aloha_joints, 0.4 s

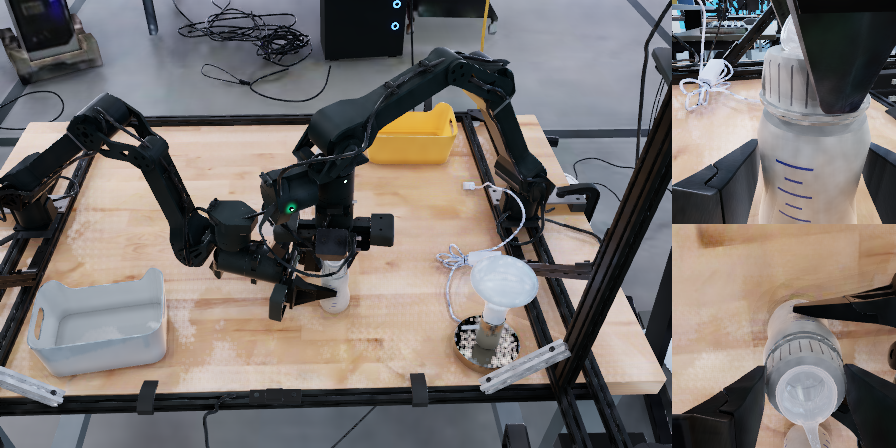R joints 29 122 104 -72 0 -56, -192 -98 106, 0 -1 -100, 7 100 -1, 38. L joints -20 142 67 69 -7 0, -192 -96 58, -24 -97 -10, -97 24 1, 46. Camera -873 -73 813, 74 -3 -68, -3 -100 1
[-0.350, 2.470, 1.161, 1.203, -0.115, 0.001, 0.58, 0.512, 2.126, 1.815, -1.256, -0.007, -0.973, 0.48]

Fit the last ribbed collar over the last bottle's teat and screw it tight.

[-0.350, 2.470, 1.161, 1.203, -0.115, 0.001, 0.01, 0.512, 2.126, 1.815, -1.257, -0.007, -0.977, 0.64]
